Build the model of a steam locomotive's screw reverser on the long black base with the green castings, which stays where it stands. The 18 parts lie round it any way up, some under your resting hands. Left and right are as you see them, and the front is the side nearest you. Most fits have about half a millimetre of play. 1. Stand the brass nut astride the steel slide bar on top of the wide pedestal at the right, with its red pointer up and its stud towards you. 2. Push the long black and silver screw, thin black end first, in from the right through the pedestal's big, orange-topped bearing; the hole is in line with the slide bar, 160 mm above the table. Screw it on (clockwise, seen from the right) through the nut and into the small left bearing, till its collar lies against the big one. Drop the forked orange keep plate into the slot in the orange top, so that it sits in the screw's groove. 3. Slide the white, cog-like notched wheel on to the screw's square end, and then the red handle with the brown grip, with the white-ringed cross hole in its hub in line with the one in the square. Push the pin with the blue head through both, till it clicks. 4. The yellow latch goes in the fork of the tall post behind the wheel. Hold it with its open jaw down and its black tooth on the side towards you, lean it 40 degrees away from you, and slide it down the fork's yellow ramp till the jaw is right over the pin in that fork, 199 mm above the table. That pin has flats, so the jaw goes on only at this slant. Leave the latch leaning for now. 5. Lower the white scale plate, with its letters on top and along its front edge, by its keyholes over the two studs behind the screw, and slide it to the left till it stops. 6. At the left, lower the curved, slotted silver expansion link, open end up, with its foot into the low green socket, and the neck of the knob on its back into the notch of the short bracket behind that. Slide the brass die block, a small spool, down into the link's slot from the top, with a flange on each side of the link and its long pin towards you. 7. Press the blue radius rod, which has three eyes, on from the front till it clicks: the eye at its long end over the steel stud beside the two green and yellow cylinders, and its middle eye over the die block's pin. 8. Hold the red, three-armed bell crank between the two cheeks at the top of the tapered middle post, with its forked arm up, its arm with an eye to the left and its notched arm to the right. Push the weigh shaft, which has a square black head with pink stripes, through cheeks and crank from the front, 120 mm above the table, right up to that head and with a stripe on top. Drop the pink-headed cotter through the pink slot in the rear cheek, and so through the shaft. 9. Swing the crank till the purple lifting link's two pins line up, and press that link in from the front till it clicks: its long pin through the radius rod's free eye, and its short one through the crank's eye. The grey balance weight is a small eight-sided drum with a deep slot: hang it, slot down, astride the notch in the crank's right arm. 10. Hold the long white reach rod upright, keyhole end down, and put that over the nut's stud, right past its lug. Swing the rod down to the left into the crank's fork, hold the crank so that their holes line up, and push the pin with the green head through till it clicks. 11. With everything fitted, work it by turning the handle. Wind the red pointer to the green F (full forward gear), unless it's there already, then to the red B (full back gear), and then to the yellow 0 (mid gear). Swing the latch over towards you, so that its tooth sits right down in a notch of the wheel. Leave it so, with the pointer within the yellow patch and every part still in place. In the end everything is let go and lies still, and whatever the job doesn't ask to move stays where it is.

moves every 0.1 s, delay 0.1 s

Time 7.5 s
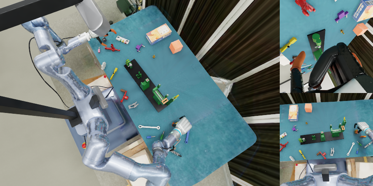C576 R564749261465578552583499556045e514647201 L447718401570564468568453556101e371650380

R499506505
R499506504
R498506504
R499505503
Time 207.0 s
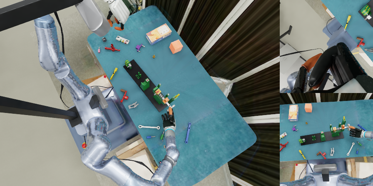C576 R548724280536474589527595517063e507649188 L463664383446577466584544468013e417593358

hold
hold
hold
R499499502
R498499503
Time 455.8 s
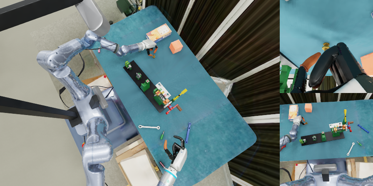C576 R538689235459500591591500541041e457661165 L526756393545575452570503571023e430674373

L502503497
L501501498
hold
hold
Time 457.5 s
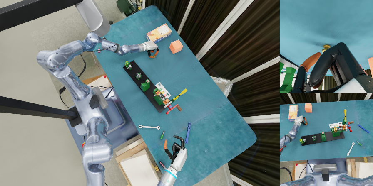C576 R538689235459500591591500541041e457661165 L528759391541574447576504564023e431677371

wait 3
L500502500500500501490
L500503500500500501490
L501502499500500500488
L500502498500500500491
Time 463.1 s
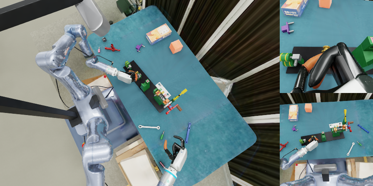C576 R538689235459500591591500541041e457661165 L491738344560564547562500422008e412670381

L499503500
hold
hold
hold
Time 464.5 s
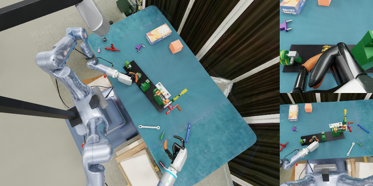C576 R538689235459500591591500541041e457661165 L492741343560564548562501421008e413674380

L501505498
L501507498
L501507498
L500500500
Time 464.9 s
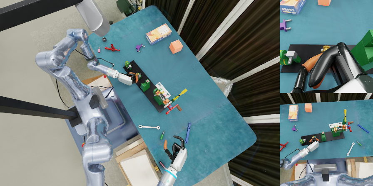C576 R538689235459500591591500541041e457661165 L492742343561563548562500422008e413675379

L500500500500500500498
hold
hold
hold
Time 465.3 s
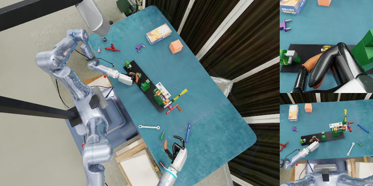C576 R538689235459500591591500541041e457661165 L492743343561563548562500422008e413676379

hold
L500501499499501501498
L500501498
L500501499
L500502499
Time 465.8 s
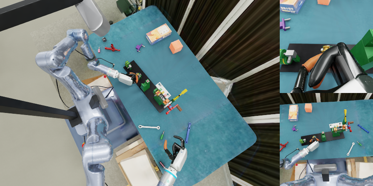C576 R538689235459500591591500541041e457661165 L493743343560564547562500422008e413676379

L500503499
L500504498
L500505498
L500500500
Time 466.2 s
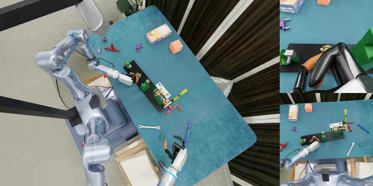C576 R538689235459500591591500541041e457661165 L493743343561564548562500422008e413676378

L500500500500500500498
hold
hold
hold
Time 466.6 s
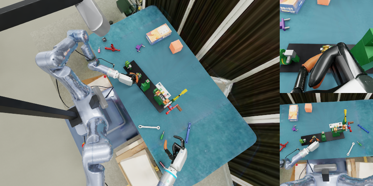C576 R538689235459500591591500541041e457661165 L493743343561564548562499422008e413676378

hold
L500501499
L499502499500501502498
L499503499
L500503499
L500504499
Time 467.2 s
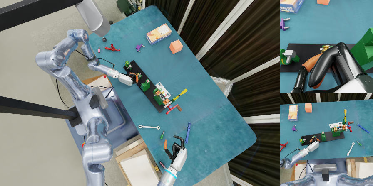C576 R538689235459500591591500541041e457661165 L493744343561564547562500421008e414676378

L500504499
L500505499
L500505499
L500505498
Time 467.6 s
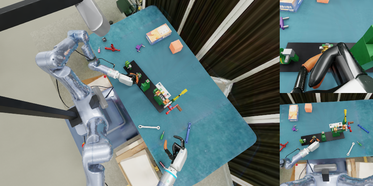C576 R538689235459500591591500541041e457661165 L493745342560565547561500421008e414677378

L500506498
L500507499
L500507499
L500506499
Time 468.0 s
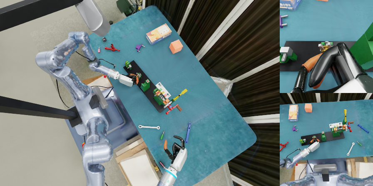C576 R538689235459500591591500541041e457661165 L493748342560565547561501421008e414679376

L500506499
L500506499
L500506499
L499506500
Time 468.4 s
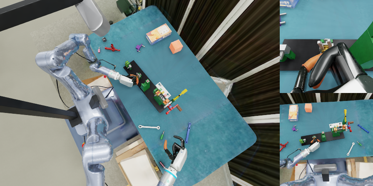C576 R538689235459500591591500541041e457661165 L493751342560565547561501421008e414681375

L499506500
L499506500
L500503499
hold
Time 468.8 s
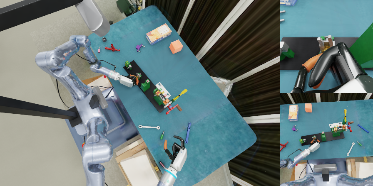C576 R538689235459500591591500541041e457661165 L493753342560565547561501421008e414683373

hold
hold
L500499499500500499514
L500500500500500500514
L499500500500500500507
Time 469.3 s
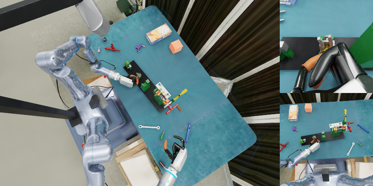C576 R538689235459500591591500541041e457661165 L493754342560564547562500421009e414683373

L500500501
hold
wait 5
R508492504500500499495 L494491497
R516484508500500499495 L488483493
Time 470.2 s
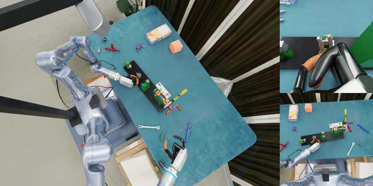C576 R538689236459500591591500541041e458659165 L493753342560564547561500421010e413682374

R529476514496502499500 L480475502496499500500
R538471517493503499500 L475469514494497500500
R536477517490503498494 L478471521493495499500
R532485514489504499494 L482476521491495499500
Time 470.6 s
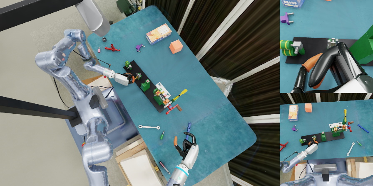C576 R551679241462505592593502538038e468650165 L485742343560567545564495423011e408676379

R530488513488503499500e528467509 L484478521491495499500
R519492510492501498500e519482507 L490485514494497499500
R521495508491502497500 L489485514494497499500
R528496510489505500500 L484479518491496499500
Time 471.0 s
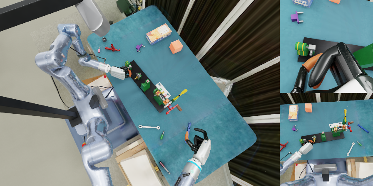C576 R561674246467517593594506533033e478637168 L479734350558571540568485428011e403669383

R531492512487505498500 L483476522490495498500e492480507
R529498510487504498494 L483477522491495498500e492481506
R527503509486504498494e522472527 L483476522491495499500
R525505509487505498500 L483476521491495499500
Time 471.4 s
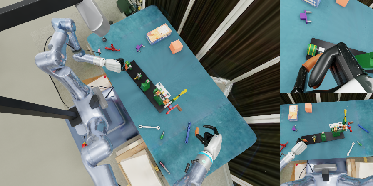C576 R573673250474532591597511524028e488622177 L472725359557576533572473436011e399662385

R523509507486504497500 L483476521490495499500
R522513505486504498500 L482477522490494499500
R521514506486503498500 L483477522491494498500
R518518505487503498500 L483477521491495498500
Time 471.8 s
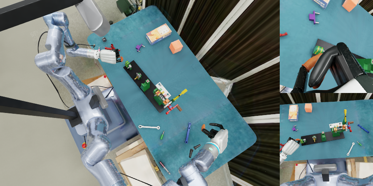C576 R583678253481548586598513514027e496613189 L466716367556579525576463447011e394653387

R515524503486504499500 L483476521491495499500
R514527502486504499500 L483476521491495499500
R512529502487503499500 L483476521491495499500
R510534499487503499500 L483477521491495499500
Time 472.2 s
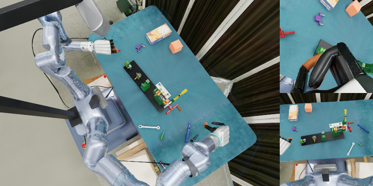C576 R589687255488562577599514504027e504613200 L459706376556582516579454459011e390645387

R508536499487504500500 L483477522491494498500
R505522499491502500500 L489486514495496499500
R503522500493502499500 L490488513497497500500
R505529497491504499500 L488484515495497500500
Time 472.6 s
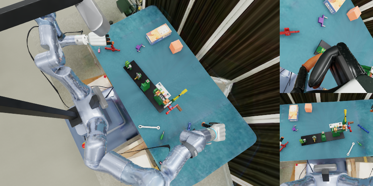C576 R592699255492572568599514497027e510619207 L453699382556582510580449469011e387638386

R502538497489503500500 L486480519495496499500
R502524499494502500500e510519510 L490487513497497499500
R501524497494501500500 L493492510
R502530496493503499500 L493492509499500501500e490489495
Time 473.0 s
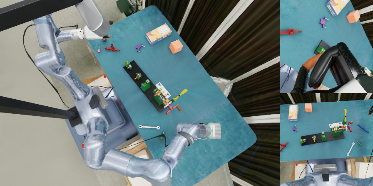C576 R593710254495580560599513491027e515626213 L449693387557582507581446476011e385632385

R499538496491503500500 L493490510499499500500e489488494
R499524499494502500500 L495493507
R499523498495502500500 L498498502
R500529496494502499500
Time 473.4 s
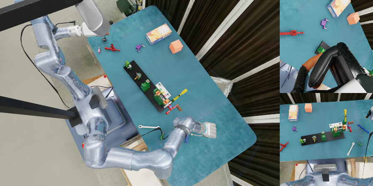C576 R593722253498585553598511486027e518635219 L447690390557582506581446477011e382629383

R496537496493502500500
R498524497495501500500 Le493497497
R498523497496501500500 Le492497497
R498529495497502499500
